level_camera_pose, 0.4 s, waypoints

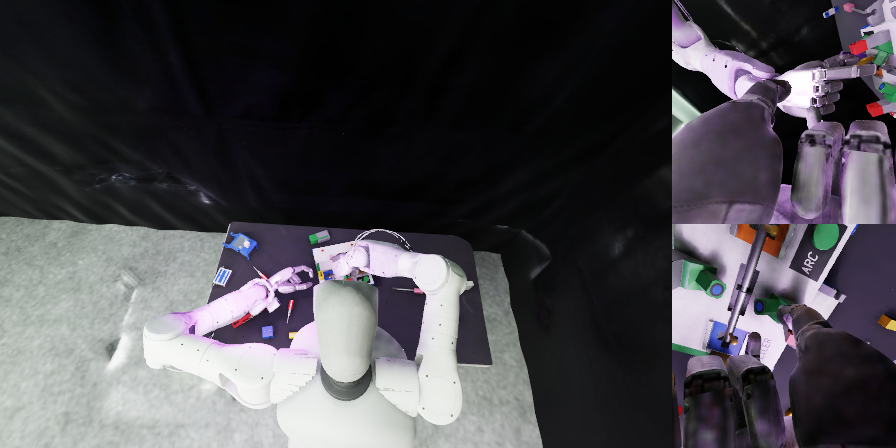R 69 1224 519, 17 97 19, 98 -15 -11, 29, tips -40 -76 199, -36 -110 197, -18 -75 99, 1 -78 91, 19 -87 80. L -70 1128 457, 98 16 -14, 8 32 94, 29, tips -44 77 197, -42 114 197, -17 75 101, 3 76 93, 21 82 84. Camera 1324, 2 85 53, 100 -2 0
R517806380517597519598485489029t500500500i500500500m500500500r500500500l500500500 L483782364598516486508532594029t500500500i500500500m500500500r500500500l500500500

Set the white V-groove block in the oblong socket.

R542798389528593523583488446031 L483782364598516487508532595031
